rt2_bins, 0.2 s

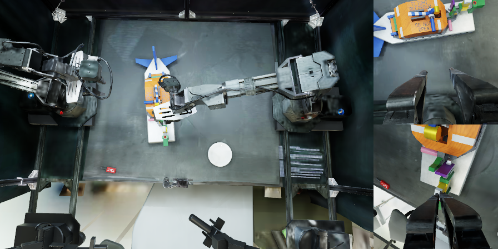R -86 64 134, -13 40 -91, 26 -87 -42, 0. L -6 266 257, 0 -48 -88, -100 1 0, 31. Camera -248 -16 963, 18 0 -98, 3 -100 0

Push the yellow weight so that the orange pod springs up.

0 128 128 125 127 128 127 253 128 128 128 128 128 128 134
